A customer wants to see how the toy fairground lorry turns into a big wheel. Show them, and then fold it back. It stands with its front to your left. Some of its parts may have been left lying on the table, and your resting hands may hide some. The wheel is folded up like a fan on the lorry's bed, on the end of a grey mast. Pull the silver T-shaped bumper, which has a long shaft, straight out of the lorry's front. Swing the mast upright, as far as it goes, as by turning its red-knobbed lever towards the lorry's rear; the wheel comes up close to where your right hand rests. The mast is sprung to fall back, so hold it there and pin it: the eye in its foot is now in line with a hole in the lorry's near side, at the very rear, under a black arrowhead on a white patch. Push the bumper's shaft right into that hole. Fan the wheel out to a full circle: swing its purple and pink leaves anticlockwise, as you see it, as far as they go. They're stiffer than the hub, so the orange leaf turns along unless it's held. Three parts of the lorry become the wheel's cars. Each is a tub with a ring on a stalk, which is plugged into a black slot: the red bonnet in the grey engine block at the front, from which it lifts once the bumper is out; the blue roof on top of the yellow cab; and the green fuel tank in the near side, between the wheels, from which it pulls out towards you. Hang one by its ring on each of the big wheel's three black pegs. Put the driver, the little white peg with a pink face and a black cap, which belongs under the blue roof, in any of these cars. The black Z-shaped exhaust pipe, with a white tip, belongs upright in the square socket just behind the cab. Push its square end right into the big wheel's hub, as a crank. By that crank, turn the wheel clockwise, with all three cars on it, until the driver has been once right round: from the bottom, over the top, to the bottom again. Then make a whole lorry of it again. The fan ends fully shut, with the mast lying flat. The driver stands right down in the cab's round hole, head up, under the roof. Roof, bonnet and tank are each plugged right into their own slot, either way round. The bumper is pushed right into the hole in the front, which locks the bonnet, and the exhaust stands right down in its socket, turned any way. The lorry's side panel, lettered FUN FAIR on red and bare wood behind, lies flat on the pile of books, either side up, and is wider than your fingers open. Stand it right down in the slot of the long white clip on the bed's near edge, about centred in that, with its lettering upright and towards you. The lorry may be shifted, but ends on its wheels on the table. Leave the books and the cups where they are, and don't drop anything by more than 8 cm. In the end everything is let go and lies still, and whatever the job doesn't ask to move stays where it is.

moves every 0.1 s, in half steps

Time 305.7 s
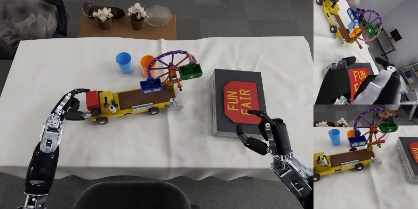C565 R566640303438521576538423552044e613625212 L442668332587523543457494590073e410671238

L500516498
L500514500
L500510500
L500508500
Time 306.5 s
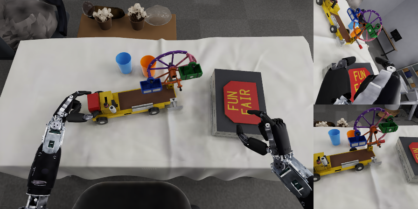C565 R566640303438521576538423552044e613625212 L442673332587523543457495590073e410672238

L500510500
L500510500
L500510500
L500508498
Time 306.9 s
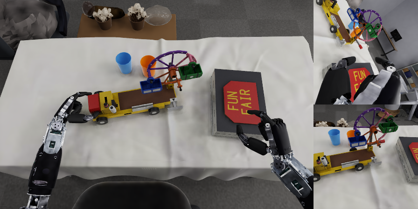C565 R566640303438521576538423552044e613625212 L442674332587523543457495590073e411672238

L500508498
L500510500
L500508500
L500506500
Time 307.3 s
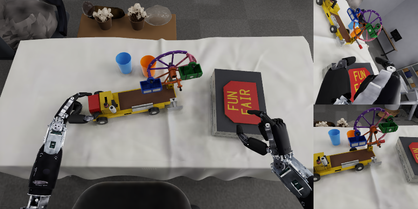C565 R566640303438521576538423552044e613625212 L442675332587523543457494590073e411673237

L500506500
L500506500
L500506500
L500506500
L500506500
L500506500
L500506500
L500506500
L500506500
L500506500
L500506500
L500506500
L500506500498498500524
L500506500498498500524
L500506500498500500519
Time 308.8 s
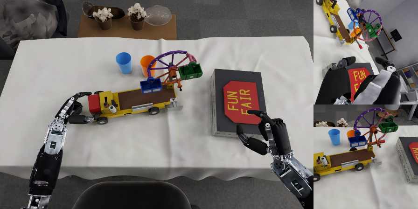C565 R566640303438521576538423552044e613625212 L442676332587523544456494590083e411673237

L500502500500500500506
hold
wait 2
L491496495
L480494489
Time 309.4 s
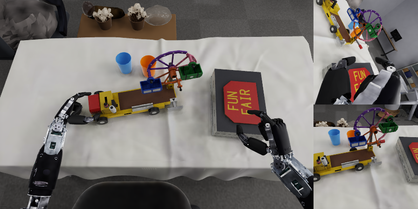C565 R566640303438521576538423552044e613625212 L441676331587523544456494590085e411673237

L472494488
L476494489
L480490487496502499500
L482488484493504495500
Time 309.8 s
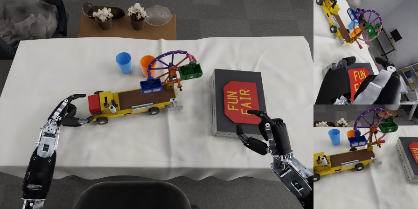C565 R566640303438521576538423552044e613625212 L437674328588523542458497590085e408672234

L479486483493504493500
L479486483493504493500
L484490486495502495500
L486488486493504493500
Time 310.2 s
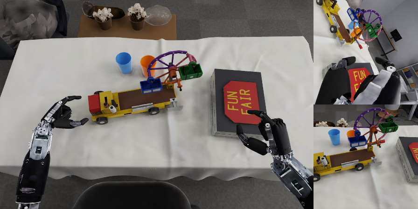C565 R566640303438521576538423552044e613625212 L434671325590520538460503592085e406671232

L487484482490506489500
L485482482490506489500
L485484480491506491500
L485484482491504491500
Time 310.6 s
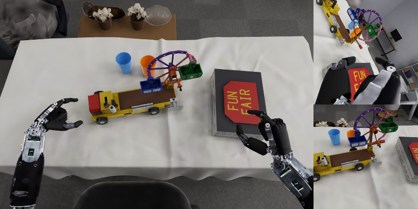C565 R566640303438521576538423552044e613625212 L431668321593515533465513593085e404670230

L487484482488504489500
L489484481488506489500
L487482480488506489500
L487482480488506487500
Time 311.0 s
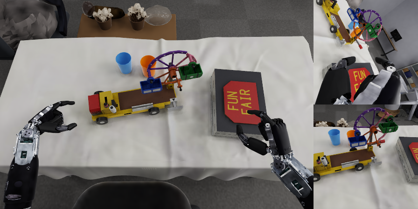C565 R566640303438521576538423552044e613625212 L429664317596510527471523593085e402668228

L492490487493504493500
L494488487491504493500e479482491
L494482483486506488500e472478488
L493484479484506488500
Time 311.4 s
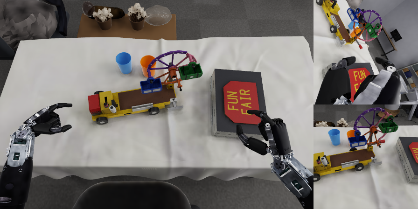C565 R566640303438521576538423552044e613625212 L428661314597504523477533591085e398665226

L496486482488506489500
L496484482487506490500
L497482480484506486500e478480489
L497480478484506484500e476474485
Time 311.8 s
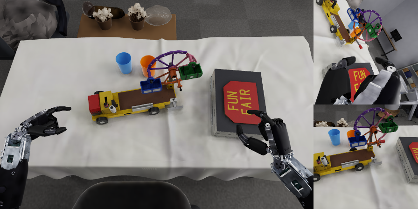C565 R566640303438521576538423552044e613625212 L427657310598496519485545588085e396663224

L498490486489504493500
L500490488487504492500
L504484483482506484500
L504482481482506484500e478474489
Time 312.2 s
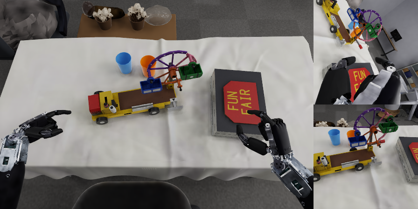C565 R566640303438521576538423552044e613625212 L428654307598488516493555583085e394661222

L506482481480506485500e472468488
L509484481478508487500
L510486485482506486500
L510486487482504486500
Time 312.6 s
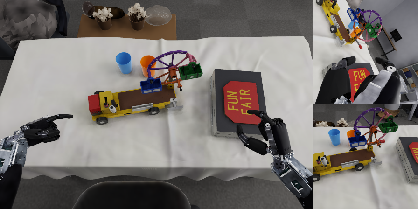C565 R566640303438521576538423552044e613625212 L430650303597480513504567574085e391657220

L514484484478504483500e483476490
L512486486482504484500e477466493
L515492488480506489500
L519488489478504485500
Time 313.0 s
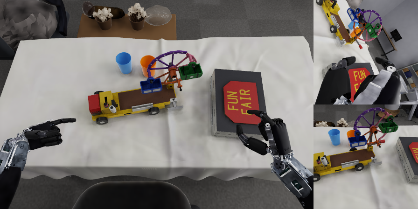C565 R566640303438521576538423552044e613625212 L433647301595471514514577562085e389654218

L519488489482504486500e489484495
L519490491482502486500e483474496
L521492491478502487500
L521492491480504487500
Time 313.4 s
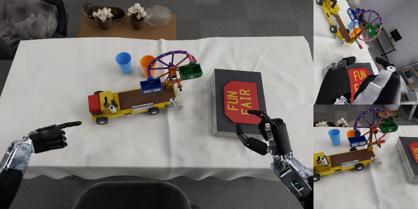C565 R566640303438521576538423552044e613625212 L437645299591463518524583550085e387652218

L523492493480502487500e484474504
L525492495480502485500e477462507
L525494495480502489500
L526494497480502489500
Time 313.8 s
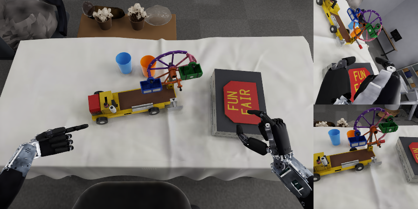C565 R566640303438521576538423552044e613625212 L442644298587456523534586537085e385647219

L528492498480502487500e484468514
L528492498482500486500e482460519
L518496498489502493500
L518498500489500493500
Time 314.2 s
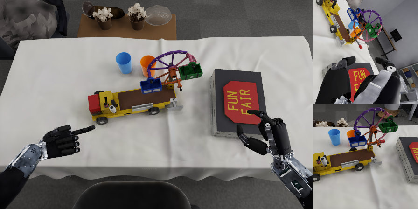C565 R566640303438521576538423552044e613625212 L447642298583452529541587527085e383643221

L525498503484498488500
L531496502482500486500e497488521
L522496501487500490500e494482519
L522496501489500491500
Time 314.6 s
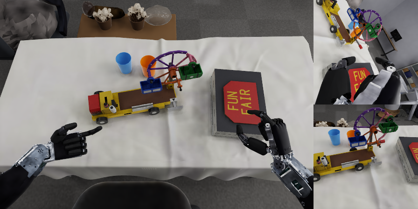C565 R566640303438521576538423552044e613625212 L452642298578449535548586517085e383642224

L527498504487500490500
L529496504486500488500
L525496505488498487500
L525498505488498487500
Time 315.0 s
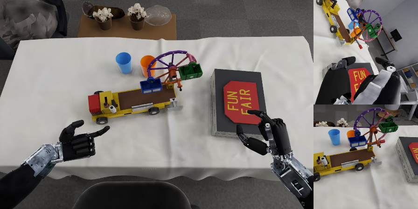C565 R566640303438521576538423552044e613625212 L457642299573446542556583509085e384645227

L527498506486498488500
L529498508486498488500
L529498508486498488500
L519498504493498493500
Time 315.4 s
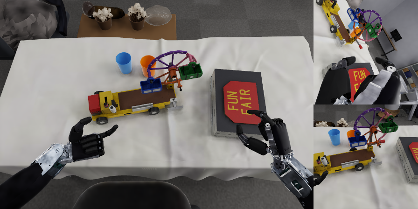C565 R566640303438521576538423552044e613625212 L463642301568445548562578503085e387650230

L517500506495498493500
L523502509490498489500e525538507
L528504510488498487500e531546508
L526502513488496485500
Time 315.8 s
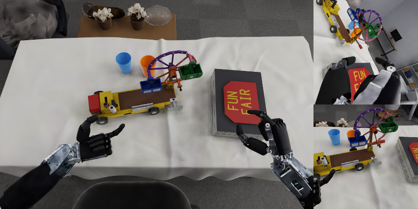C565 R566640303438521576538423552044e613625212 L467643302563443553568574498085e392657231

L522502511490496489500
L522502511493498491500
L522504513490498489500e539542503
L524506515490496487500e546548500
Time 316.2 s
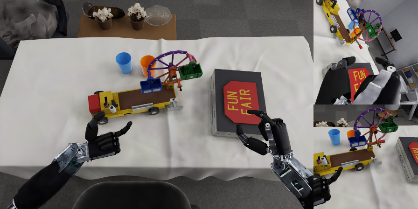C565 R566640303438521576538423552044e613625212 L472643305557443558573568495086e398663233

L524506515490494487500
L524506513490496489500
L515502508495498493500e536530495
L513504510495498493500e545536492
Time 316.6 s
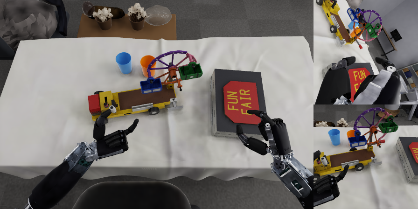C565 R566640303438521576538423552044e613625212 L477644307552442563578563494086e405670234

L516508516494496489500
L521508517494496487500
L522506517494496489500
L522508517492496489500e560532496
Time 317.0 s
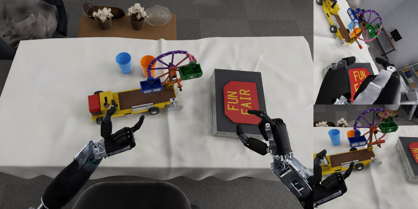C565 R566640303438521576538423552044e613625212 L481646310545441567583556493086e413675234

L520506515494496489500e563532489
L516508516494496487500
L517510520496496488500
L519510522496496488500e552518499
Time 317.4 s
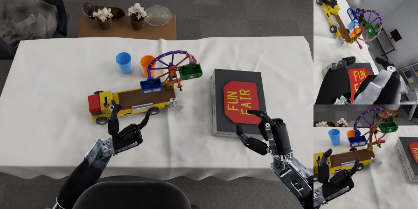C565 R566640303438521576538423552044e613625212 L485648314539440570587549494086e424679234

L519510520497498490500e560518496
L517510520496496488500
L517512522496496488500
L514506516497498490500
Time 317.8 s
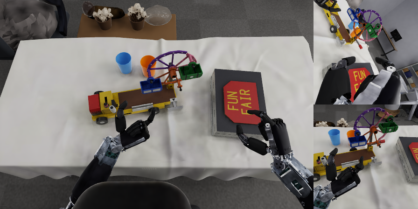C565 R566640303438521576538423552044e613625212 L488650318532439572591542495086e433682234

L510508517499498492500e546506498
L511510521501496490500e554506497
L513514522498496488500
L511512523501496490500
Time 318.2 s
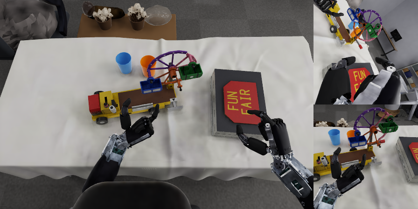C565 R566640303438521576538423552044e613625212 L491652322526437573593535497086e441682235

L511510521501496490500
L511510519501498492500e539498505
L510508517501498494500e539498503
L508508517499498492500
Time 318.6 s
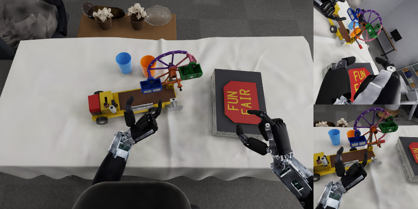C565 R566640303438521576538423552044e613625212 L493654325522435573595530499086e447682236

L506506513499498494500
L504506512501498494500
L504506512
L504506512501498496500e523496503
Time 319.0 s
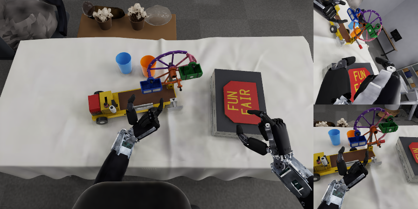C565 R566640303438521576538423552044e613625212 L494655328518434573596527500086e449682238

L503504510e523498503
L503506510499500496500
L501504510
L501504510501498496500
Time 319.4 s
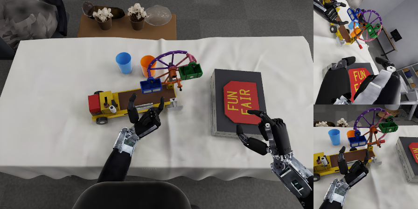C565 R566640303438521576538423552044e613625212 L494656329517433573597525500086e452681239

L501504508
L500500500500500500500
L500500500500500500500
L497504494
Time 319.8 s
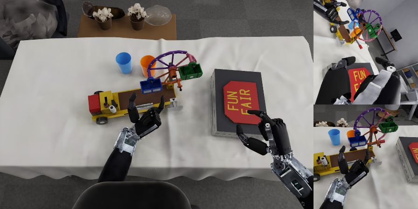C565 R566640303438521576538423552044e613625212 L494655329516432572597523501086e452681239

L497500494
hold
hold
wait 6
L505498505502500498500e492498513
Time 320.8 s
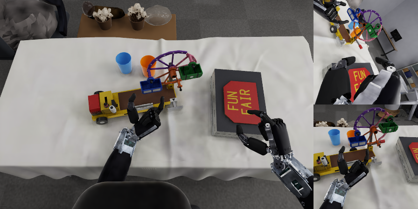C565 R566640303438521576538423552044e613625212 L494656329515432572597523501086e452681239

L515496520501500494500e473490542
L517496534503498494500e460480564
L516502546501494492500e448474580
L504506528501498508500e471484542
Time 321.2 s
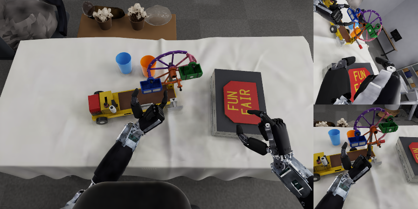C565 R566640303438521576538423552044e613625212 L497653333511430571598518502086e447678247

L496516515e486494514
L497508508
L497512506
L499508504
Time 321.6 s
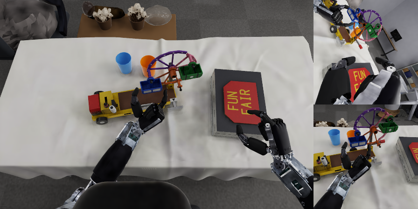C565 R566640303438521576538423552045e613625212 L497654334511430571598519503086e446678249

L497510504
L497508504
L496510503
L497514504
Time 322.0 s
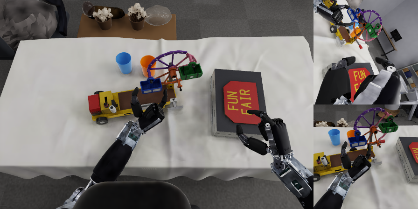C565 R566640303438521576538423552045e613625212 L497654334511430571598519503086e446678249

L497512504
L498506502
L495516505
L496508503
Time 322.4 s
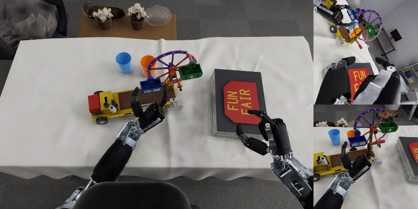C565 R566640303438521576538423552045e613625212 L497654334511430571598519503086e446678249

L494514503
L496508501
L494512503
L496508501
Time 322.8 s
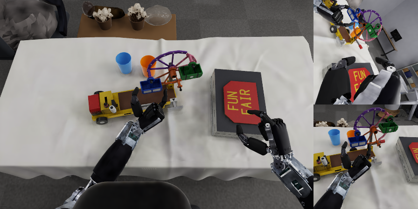C565 R566640303438521576538423552045e613625212 L497654334511430571598519503086e446678249

L496512503
L498508502
L496512503
L498506500
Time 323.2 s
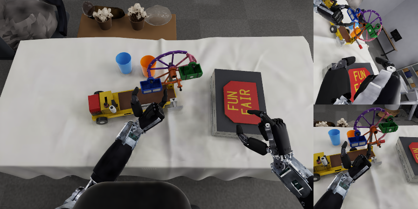C565 R566640303438521576538423552045e613625212 L497654334511430571598519503086e446678249

L496514503
L496510501
L496512503
L498508500
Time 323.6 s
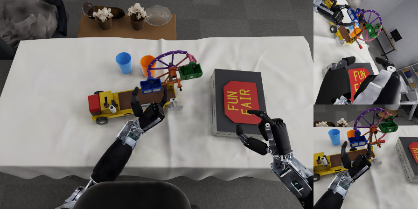C565 R566640303438521576538423552045e613625212 L497653334511430570598519503086e446678249

L494516503
L496510501
L494518501
L496510501
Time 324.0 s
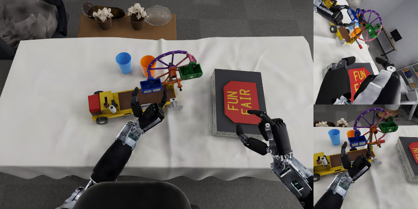C565 R566640303438521576538423552045e613625212 L497654334511430571598519503086e446678249

L498506500
L498508500
L499500510
L499494520496496501500
L500500500500500500500
L500500500500500500500
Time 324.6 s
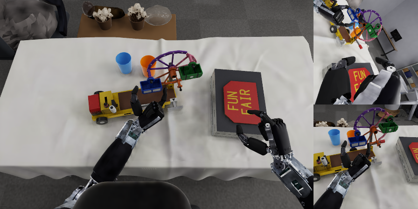C565 R566640303438521576538423552045e613625212 L496654335511431571598519504086e446677250

L498504502
L499500504
hold
hold
L500494502
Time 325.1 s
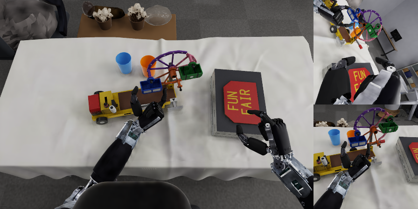C565 R566640303438521576538423552045e613625212 L496654336511431572598520504086e446677250

L501488504
L503488508
L503490510e526498499
L501494508e529502494
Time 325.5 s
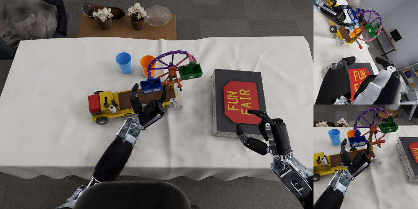C565 R566640303438521576538423552045e613625212 L497652337511431572598520504086e448677250

L500498502502500498460
L500500500502500500460
L500500500500500500460
L500500500500500500460
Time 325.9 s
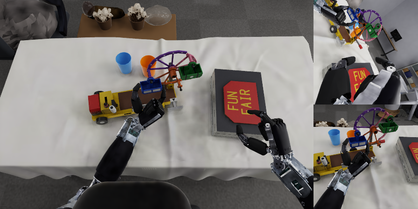C565 R566640303438521576538423552045e613625212 L496652337511431571598519504072e450677250

L500500500500500500460
L501498496
L503496492
L503496490
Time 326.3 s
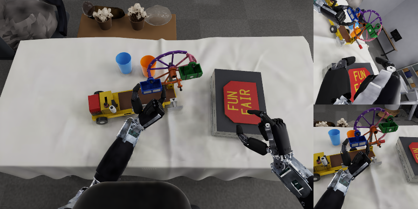C565 R566640303438521576538423552045e613625212 L496652337511431571598519504072e450678249

L503496490e518506483
L503496492e522506483
L501498494
L501498494
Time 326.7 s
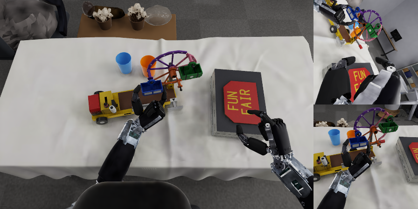C565 R566640303438521576538423552045e613625212 L497651335511431571598519504072e452678246

L501498492
L503500490
L503500490
L503500490e514504484
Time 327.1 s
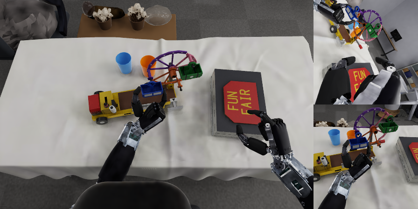C565 R566640303438521576538423552045e613625212 L497651333511431571598520504072e453679245

L503500490e516504484
L503500490
L501500492
L501500496
